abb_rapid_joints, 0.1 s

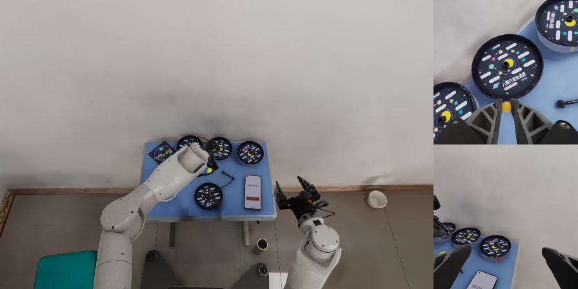R joints -92 -81 123 -128 -5 49 53, 453 -302 245, 93 27 -27, 28 -96 1, 82. L joints 16 -78 -6 -54 -66 51 2, 637 -9 86, 49 -25 -83, -66 -73 -18, 9. Camera 59 -31 1197, 50 -1 -87, 2 -100 2
T_ROB_R: MoveAbsJ [-92.1,-81.4,123.4,-127.8,-5.5,48.5,53.2], vmax, fine, tool0;
T_ROB_R: g_MoveTo 82.4;
T_ROB_L: MoveAbsJ [15.5,-78.0,-6.3,-54.2,-65.7,51.2,2.1], vmax, fine, tool0;
T_ROB_L: g_MoveTo 9.3;

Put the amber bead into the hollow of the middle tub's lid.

T_ROB_L: MoveAbsJ [16.9,-82.2,-8.1,-50.2,-70.3,49.0,8.6], vmax, fine, tool0;
T_ROB_L: g_MoveTo 3.9;
